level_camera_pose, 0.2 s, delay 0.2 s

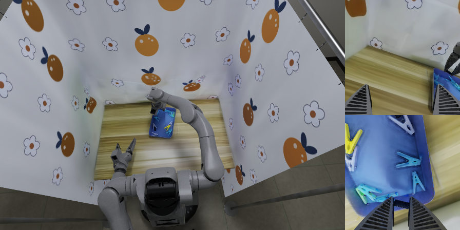R -103 1313 780, 8 96 27, -92 -4 39, 28. L -333 1232 468, -4 40 91, 94 -31 18, 119. Camera 1385, -1 88 48, 100 1 0
R474828445508596527408496539028 L417808367496540591594469518119

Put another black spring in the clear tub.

R486825443506598521416493554023
